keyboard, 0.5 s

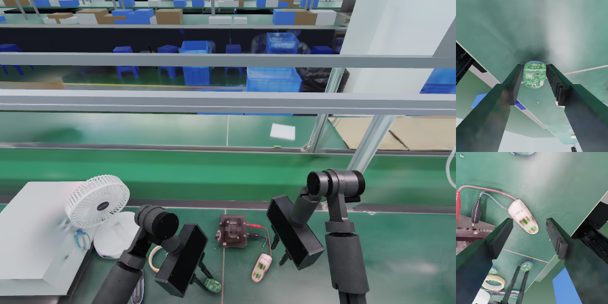R 145 640 284, -11 99 -2, 36 2 -93, 41. L -63 714 236, 40 91 -14, 33 0 94, 28. Base. Camera 742, 0 65 76, 100 0 0

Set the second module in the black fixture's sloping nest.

R> a73 f2 s9 k1 e16 j1 L> d48 r34 w27 i1 q17 j6 x11
